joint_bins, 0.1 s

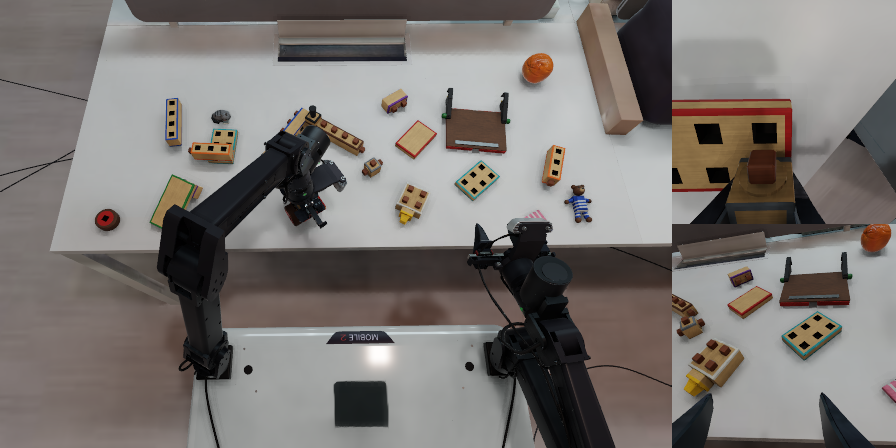R joints 7 18 16 -20 0 9, 241 -275 141, 91 12 -39, 6 -99 -16, 71. L joints -30 110 89 -66 1 30, 321 120 69, -1 -4 -100, -85 -52 3, 31. Camera -42 57 907, 36 -1 -93, -1 -100 1

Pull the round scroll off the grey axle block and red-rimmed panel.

132 142 141 115 134 131 203 126 132 137 124 131 112 0
